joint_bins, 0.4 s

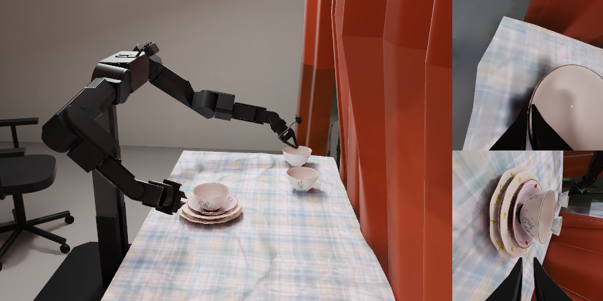R joints 10 82 39 -94 40 -26 -34, 275 -360 118, 40 78 -48, 24 42 88, 12. L joints 49 -26 -32 37 59 -1 -39, 668 354 69, 66 -16 -73, 11 -95 30, 5. Camera 566 -1766 813, -10 93 -34, 99 10 0

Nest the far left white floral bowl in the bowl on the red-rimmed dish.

128 128 128 128 128 128 128 31 129 127 128 131 129 130 125 0
